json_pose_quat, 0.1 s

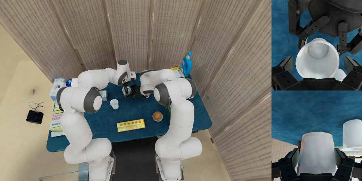R 539 51 103, 18 84 -50, -98 21 0, 59. L 540 56 156, 0 0 -100, -99 -12 0, 85. Camera -197 -31 1209, 56 0 -83, -3 -100 -3
{"right": {"position": [0.539, 0.051, 0.103], "rotation": [0.386, -0.545, 0.675, 0.314], "gripper": 0.059}, "left": {"position": [0.540, 0.056, 0.156], "rotation": [0.002, 0.749, -0.663, 0.001], "gripper": 0.085}}

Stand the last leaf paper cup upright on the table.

{"right": {"position": [0.539, 0.051, 0.104], "gripper": 0.020}, "left": {"gripper": 0.055}}
